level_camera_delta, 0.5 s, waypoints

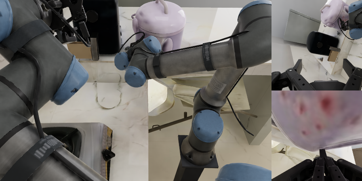R 135 695 888, 62 45 64, 58 -82 1, 0. L -181 271 544, 8 42 90, 30 86 -42, 88. Camera 761, 0 73 69, 100 0 0

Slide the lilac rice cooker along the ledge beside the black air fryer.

R501497510500500500501 L500500500500500500499
